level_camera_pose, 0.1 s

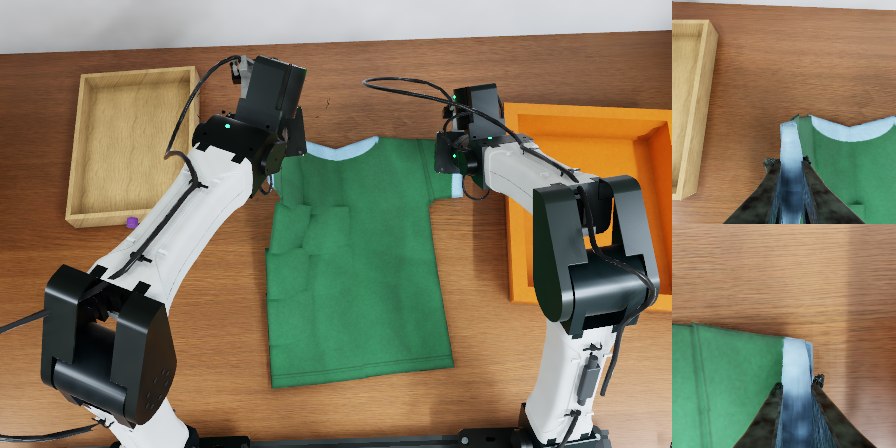R 195 867 480, 0 85 53, 100 1 -2, 11. L -111 721 441, -8 78 62, 99 0 12, 11. Camera 903, -2 93 37, 100 2 0
R549717370500585553600501498011 L472680360492578562599500512011

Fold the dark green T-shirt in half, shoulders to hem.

R549718370500586551600501498000 L480679363493578563599499511000
